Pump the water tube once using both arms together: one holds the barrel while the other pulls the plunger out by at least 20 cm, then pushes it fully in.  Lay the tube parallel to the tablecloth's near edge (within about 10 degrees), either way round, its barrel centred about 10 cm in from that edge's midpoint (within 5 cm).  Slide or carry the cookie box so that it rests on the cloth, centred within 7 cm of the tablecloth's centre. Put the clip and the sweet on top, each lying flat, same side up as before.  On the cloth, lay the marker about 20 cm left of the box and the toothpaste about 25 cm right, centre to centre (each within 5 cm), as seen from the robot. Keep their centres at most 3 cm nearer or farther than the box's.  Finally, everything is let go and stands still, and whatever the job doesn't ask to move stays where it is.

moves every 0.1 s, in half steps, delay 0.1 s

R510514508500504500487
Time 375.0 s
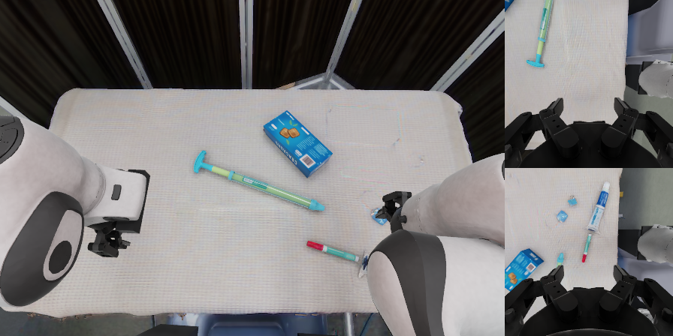C569 R562646270500600498493498400085e553559154 L439644280501600499495499400085e430559162

R520528516500508500487
R542560532500520500487
R560590544499530498500
R581624557496542498500
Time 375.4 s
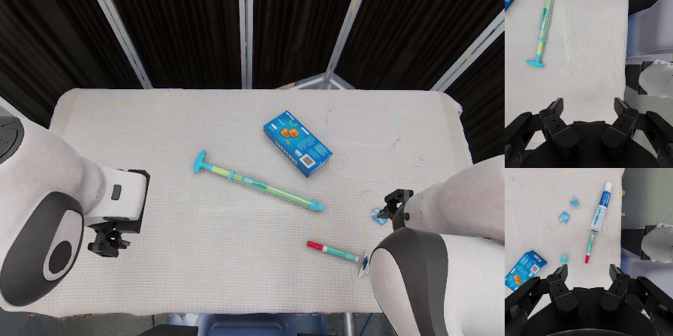C569 R565648273499600501489500401072e553558156 L439644280501600499495499400085e430559162

R593646566493550497500
R602658572493556497500
R604660575493560497500
R602654575493558497500
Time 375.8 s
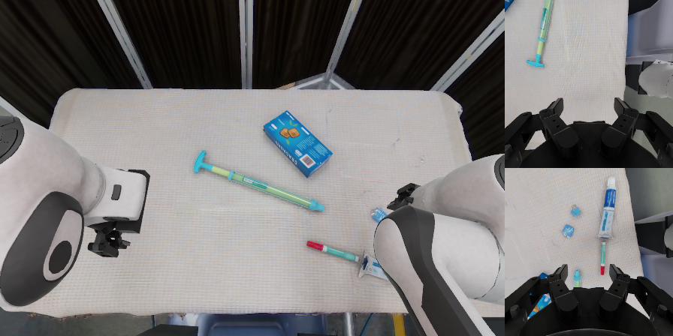C569 R577666282499600503465502406072e554553174 L439644280501600499495499400085e430559162

R597644575492554498500
R587624570493544497500
R576608565494536499500
R558584553496526498500
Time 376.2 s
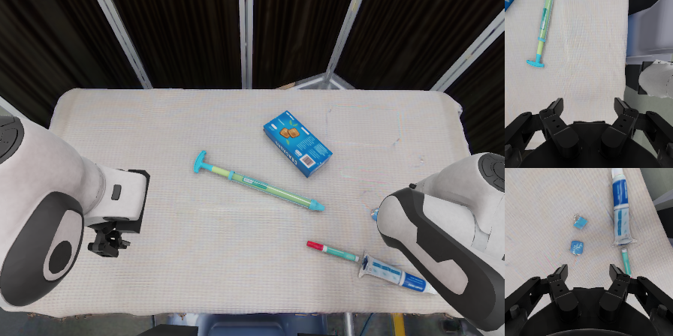C569 R590685290499600501442501419072e560552199 L439644280501600499495499400085e430559162

R544564541496520498500
R528538527497512499500
R515520516499508498500
R509510511
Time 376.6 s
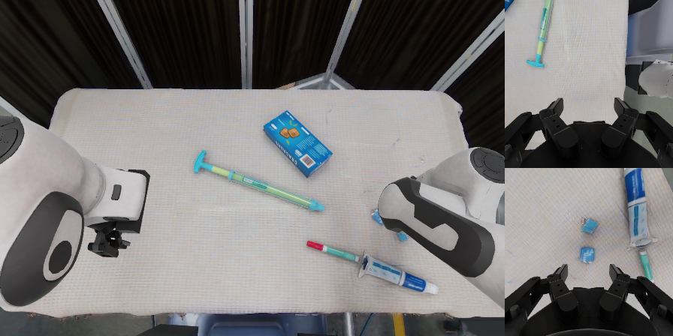C569 R596694296500600500435500424072e565555213 L439644280501600499495499400085e430559162

R506506506
R507508503
R506508501
R506508501
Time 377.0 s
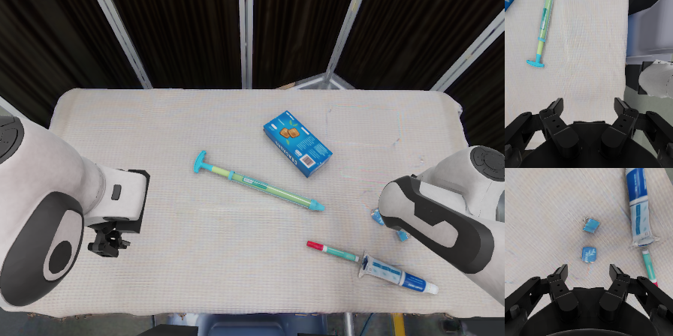C569 R596694296500600500434500425072e565555214 L439644280501600499495499400085e430559162

R506508501
R503508501
R503506501
hold
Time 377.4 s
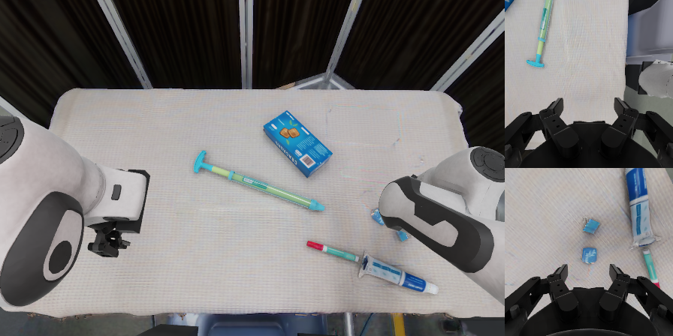C569 R597695296500600500433500425072e565555214 L439644280501600499495499400085e430559162

hold
hold
hold
hold
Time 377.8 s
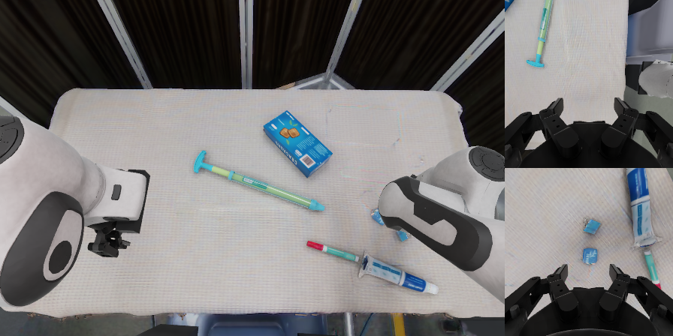C569 R597695297501600500434500425072e566556215 L439644280501600499495499400085e430559162

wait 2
R497516499
R497534499498504501500
R499562498
R498586497498506501500
R498590497
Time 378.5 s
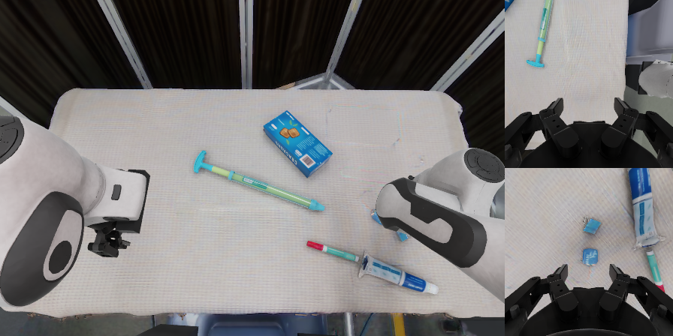C569 R597700297501600500433500426072e567558219 L439644280501600499495499400085e430559162

R496586498
R497568499
R498552504
R500536507
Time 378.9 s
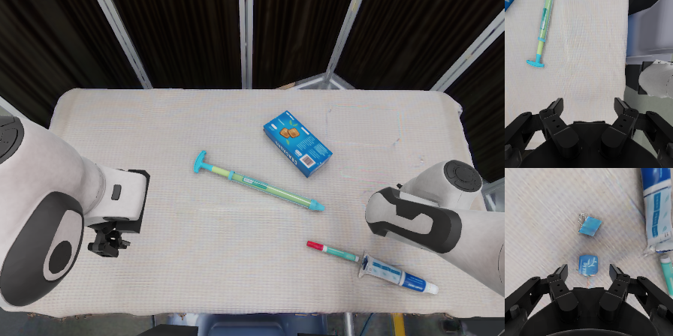C569 R596711296501600499432500426072e569561227 L439644280501600499495499400085e430559162

R500526507
R502514506
R501508504
R501502504
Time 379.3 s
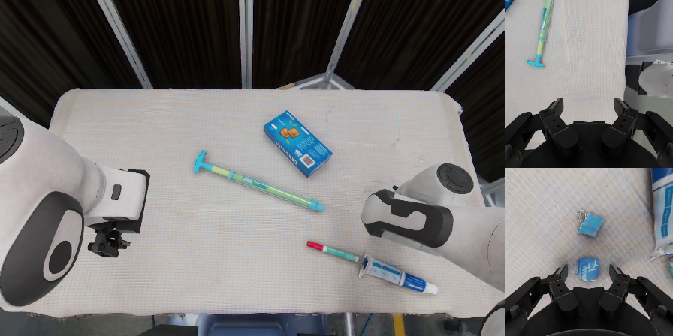C569 R596716296501600498432500426072e570564231 L439644280501600499495499400085e430559162

R501500504
hold
hold
hold
hold
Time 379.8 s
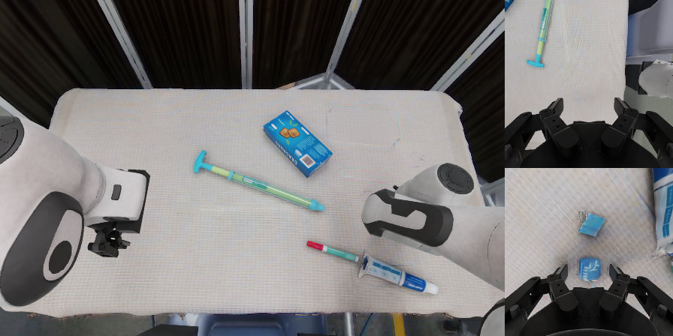C569 R597716296501600499432500427072e571564231 L439644280501600499495499400085e430559162

R498500501501500502460
R498500501501500502460
R500502500500498500460
R500502500500498500460
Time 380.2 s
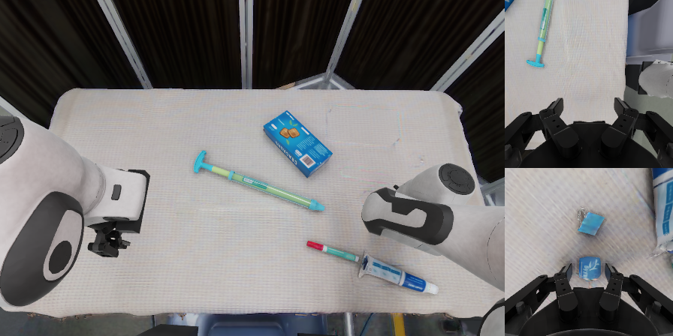C569 R596715296500600499431500428050e571564231 L439644280501600499495499400085e430559162

R502502499500498500460
R501502497500498500464
R501502497500500500464
R501502497500500500464
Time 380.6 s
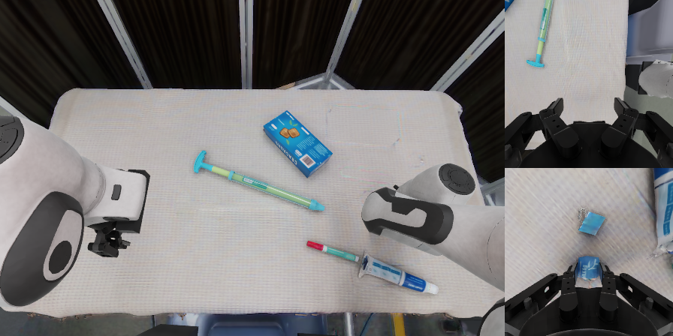C569 R596715297500600500431500427036e570564230 L439644280501600499495499400085e430559162

R501500497
R501500497
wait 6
R499480498
R499460498
R497418499
R496376501
R483346511
R471332521
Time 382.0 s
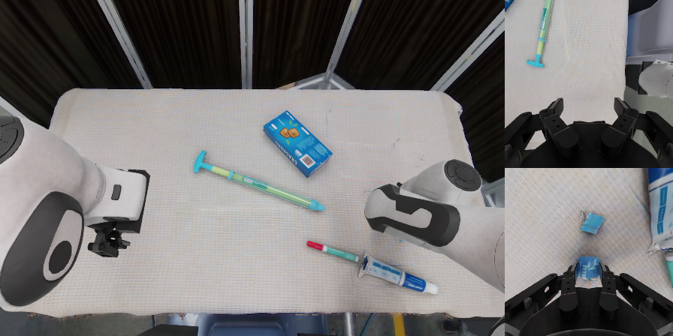C569 R597709297499600499431499427036e569561227 L439644280501600499495499400085e430559162

R444350542
R420378560
R391420586
R376454603497502495490
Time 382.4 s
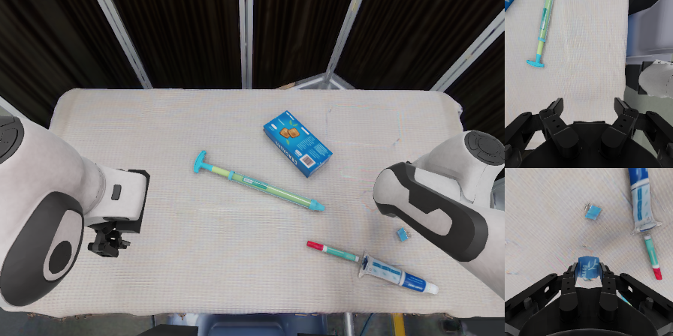C569 R590690305498600502432500427036e564556215 L439644280501600499495499400085e430559162

R369478617495502496490
R370492626494502494490
R379502629494502494490
R388506631493502493490
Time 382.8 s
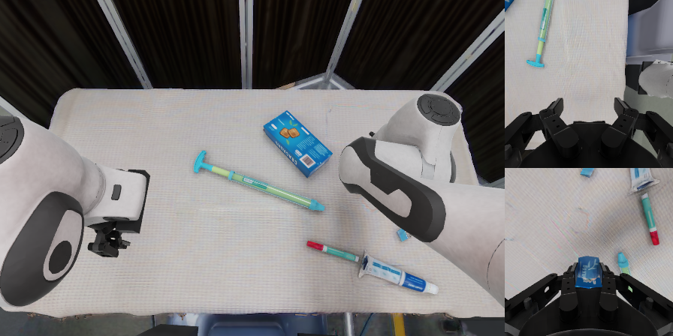C569 R568685321497600503432500427036e560558221 L439644280501600499495499400085e430559162

R405512617493502493490
R419514606495502492490
R438520588495502492490
R452524572495502489490
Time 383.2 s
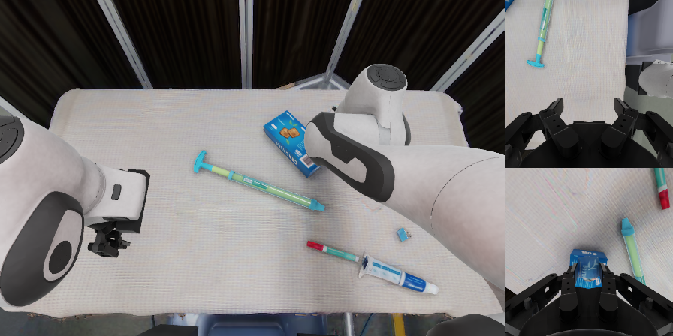C569 R552688337496600502432498426036e558564234 L439644280501600499495499400085e430559162

R470530553495502489490
R480532539498504489490
R492530524498504489490
R499526517498502489490
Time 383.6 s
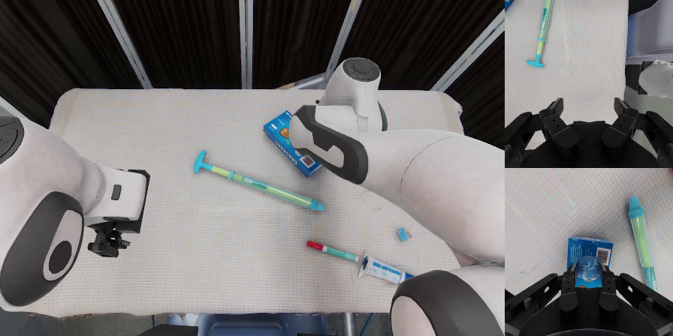C569 R545694344496600500432497427036e556571242 L439644280501600499495499400085e430559162

R504518514501502490490
R504514514501502490490
R506508513502502489490
R506504513502502489490
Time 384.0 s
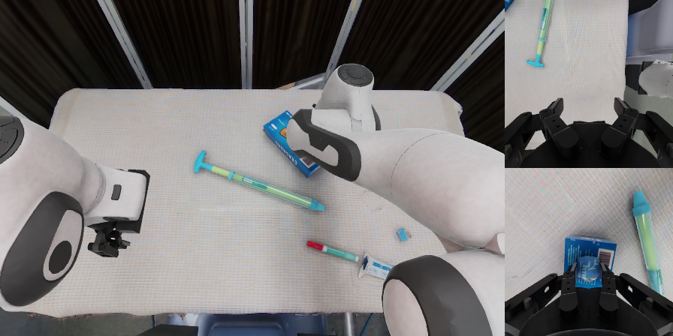C569 R545700344496600499432496427036e556573245 L439644280501600499495499400085e430559162

R506498513502502489490
R506492513502502489490
R506488513502502489490
R506488513502500489490
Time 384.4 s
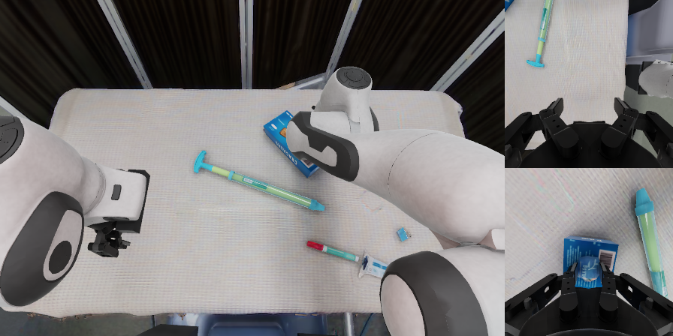C569 R545702344496600499432496427036e556574246 L439644280501600499495499400085e430559162

R505488511502500489490
R504490509502502492490
R503492505500502493490
R504494502
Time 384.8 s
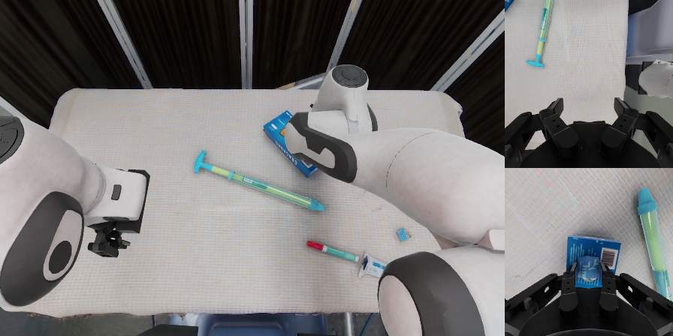C569 R545701346499600500431500427036e556574246 L439644280501600499495499400085e430559162

R503498498
R502500496
R502500496
hold
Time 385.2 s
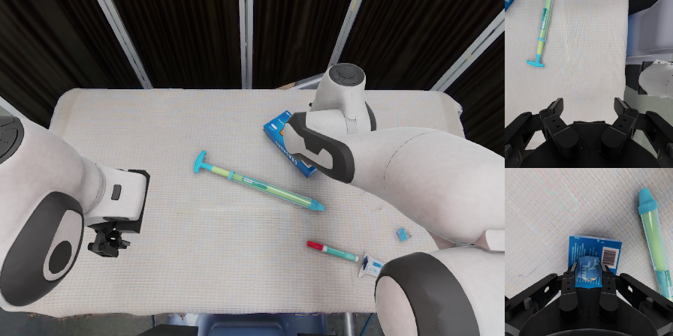C569 R545700346501600500431501427036e555574246 L439644280501600499495499400085e430559162

hold
hold
hold
R500500500501500502522 L507512514500502500467
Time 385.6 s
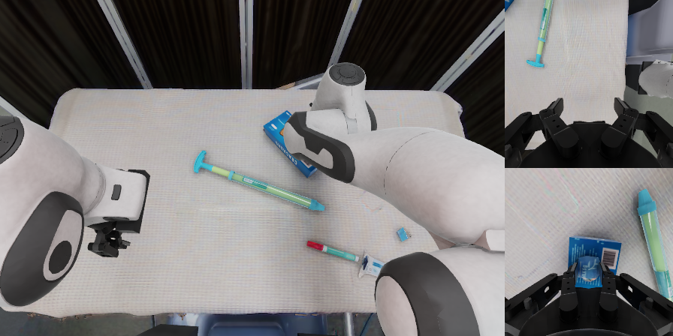C569 R546700346501600500431500428036e555574246 L439644280501600499495499400085e430559163

R500500500501500502522 L513524527500504500467
R500484500501500502522 L528550558500508500469
R500466500501500502517 L542576582498512501484
R493450493499500503506 L555604610496518501500
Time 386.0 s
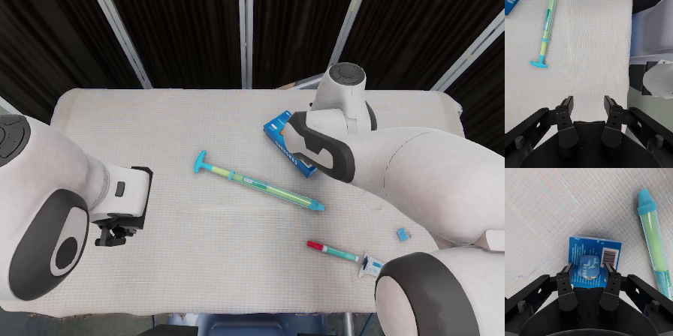C569 R546700346501600500431501428055e555574246 L440646284501600501494501400052e430558167

R486438483 L564620628494522502500
R464438459499492503500 L569628639493526500500
R442444440499486503500 L570630648493528500500
R412464409499474503500 L572628649493528500500
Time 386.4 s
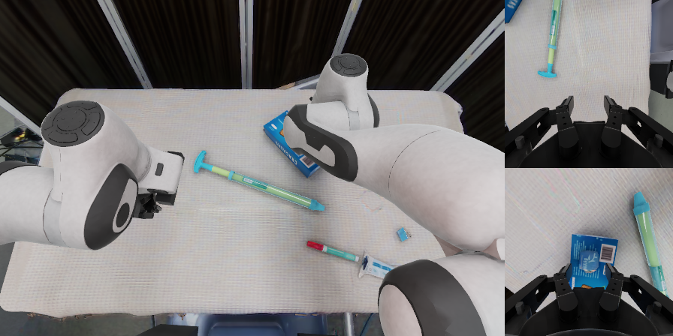C569 R544694346501600500432500427058e554572244 L449661300500600502484502401052e432552189

R393482384500462500500 L570626650494528502500
R391498373500456500500 L567622645496526501500
R396506374503454501500 L563616640497526502500
R417506387504460502500 L553602625498522501500
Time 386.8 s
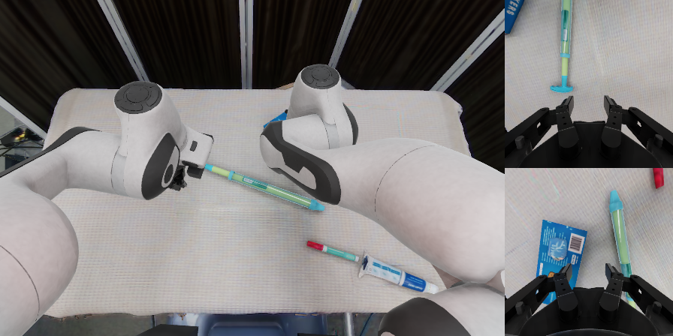C569 R527692334501600498444499417058e551567238 L458678319501600500472500404052e436554219

R435504404504464502500 L546590611498518501500
R458500425504474499500 L535568587498514501500
R473496441504480499500 L528552568499512503500
R488492460506486501500 L519530543501510502500
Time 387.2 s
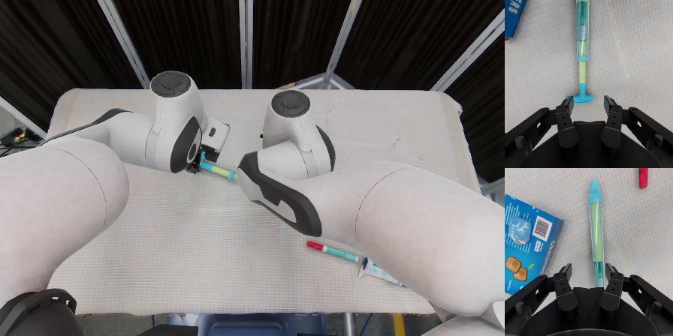C569 R515695323501600498458498409058e548564233 L465691333501600499466499406052e440562238

R499490472506490501500 L512516526501508502500
R506490480506494501500 L507506514501506502500
R508490483504494502500 L503502508
R508490483504496502500 L502504506
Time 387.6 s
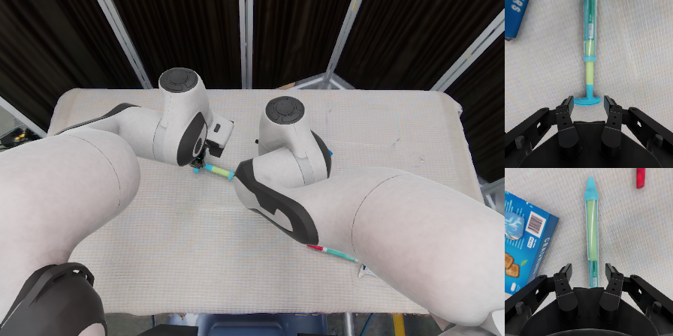C569 R514695321501600498460499408058e548564232 L466693337500600499464499407052e441565242

R508490483504496502500 L502504503
R508492483 L502506503
R507492486 L502506503
R505496489 L502506503
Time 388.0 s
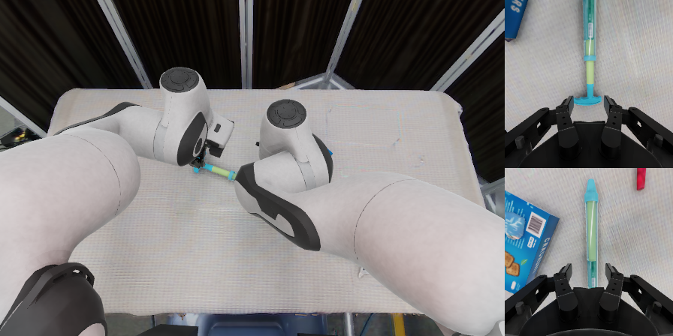C569 R514694319501600500462500408058e548563230 L466693337500600499463499407052e441565242

R502498496 L502504503
L501502504
R495504503 L501500502
R493504504
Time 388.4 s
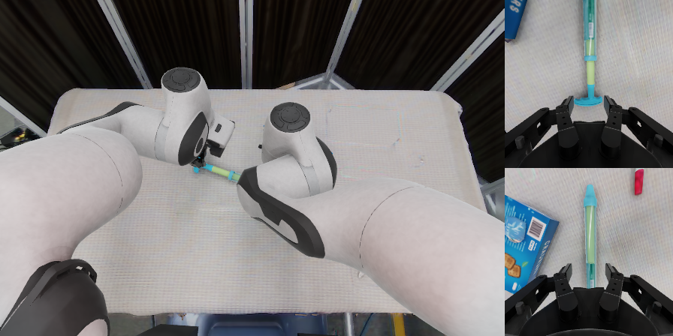C569 R516693318501600500462501407058e548561228 L466694337500600499462499408052e441565243

R492504503
R492504503
R493504504
R496504505
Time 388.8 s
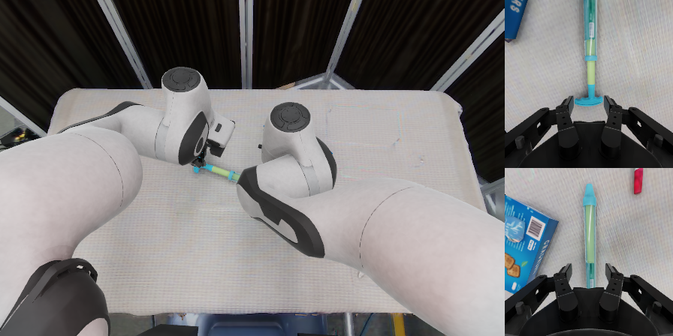C569 R515693318500600500462500408058e548561228 L467694338500600499462499408052e441566243

R496504505
R499504506
R499504506
R498522501 L498516494
R499540498500498500500 L498534489
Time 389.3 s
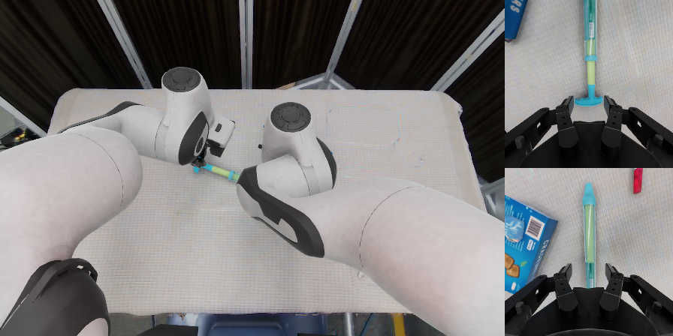C569 R515693318500600500462500408058e548562229 L467694338500600499462499408052e441566243

R498568497 L498562487
R500588493 L499588484500498500500
R503592493 L497594485
R506586494 L497588488
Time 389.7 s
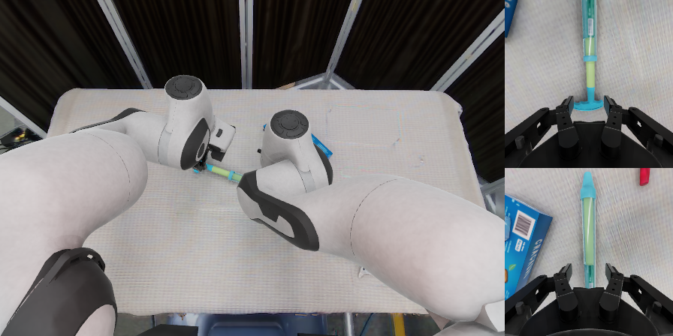C569 R514701317498600500462499408058e548565233 L467701337500600499462499408052e442568246

R509568496501496494500 L497570492
R510550501502496492500 L495552496
R509534503503496491500 L494536499
R507524507504496492500 L496526501
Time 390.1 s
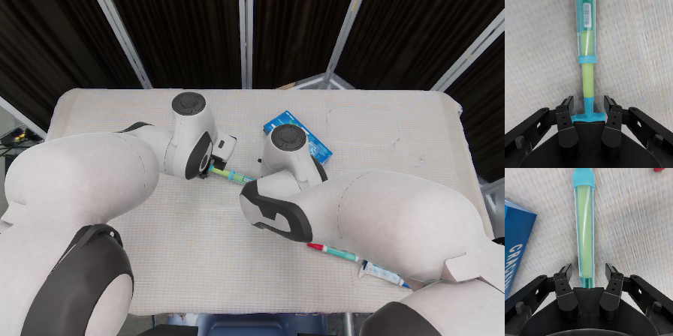C569 R514713316497600498462497408058e547569240 L467712335500600498461498408052e443572251

R505512508504498492500 L494516502
R505506508504498492500 L494510502
R505502508504498492500 L495506503503494501500
R505500508504498492500 L495504503503494501500
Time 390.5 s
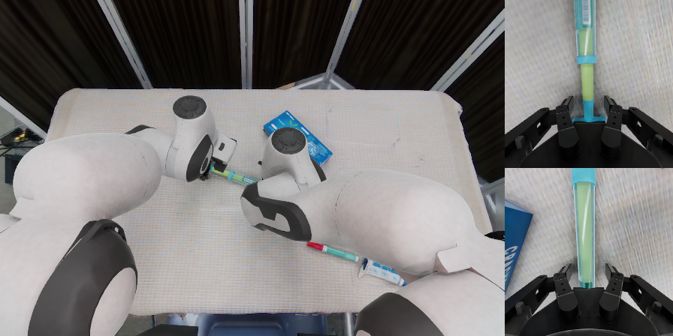C569 R514715316497600498462497407058e547571241 L467714335500600498461498408052e443574253

R504500507503498491500 L494504502
R506502506502498492500 L496504498
R503502505503498493460 L498502497501498502460
R501502502501500494460 L499502496500500500460
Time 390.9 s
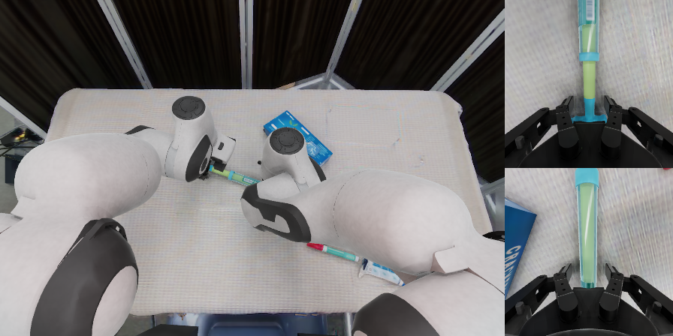C569 R515715317499600500463499407058e546571241 L466715336500600499463499407051e443574253

R501502502501500497460 L499500496500500500460
R503500501499500498460 L499500496500500500466
R503500501500500500471 L498498497500500500481
R503500501498500501474 L499498496500500500482
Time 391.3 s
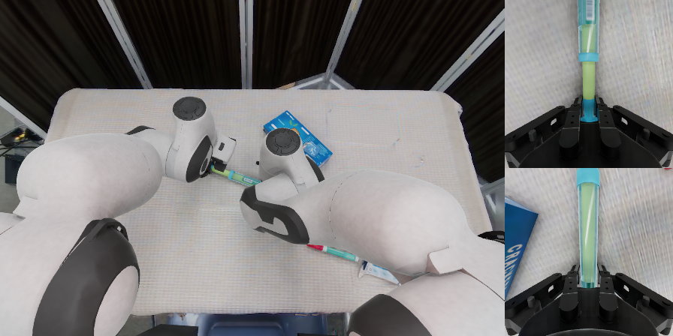C569 R514715317501600500463500407026e545571241 L466715336500600499463499407018e443574253

R503500501498500501474 L499498496500500500482
R503500501498500501474 L499498496500500500482
L499498496
L499498496
L499498496
L499498496
L499498496
L499498496
L498498497
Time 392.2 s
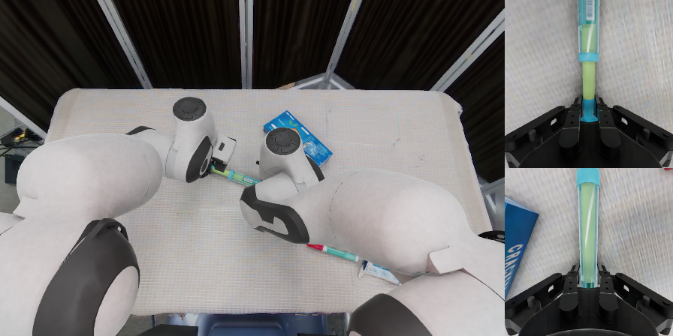C569 R515715317501600500464500407026e546571241 L467715336500600500464500407018e443574253

hold
hold
hold
hold
